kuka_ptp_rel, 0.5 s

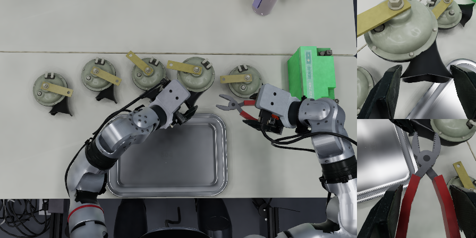R joints -68 -84 49 4 51 31 67, 303 -167 163, 23 67 -70, 94 -33 0, 51. L joints -61 25 -24 -5 -60 75 7, 343 -29 111, 49 -61 -62, -77 -64 3, 54. Camera 150 0 915, 18 -1 -98, -2 -100 1

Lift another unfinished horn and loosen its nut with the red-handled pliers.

R: PTP_REL {A1 10.64, A2 -8.37, A3 -0.23, A4 7.41, A5 4.12, A6 -13.66, A7 3.70}
R: GRIP(47.9)
L: PTP_REL {A1 3.57, A2 -8.53, A3 -3.89, A4 7.56, A5 6.30, A6 -8.64, A7 8.14}
L: GRIP(13.0)
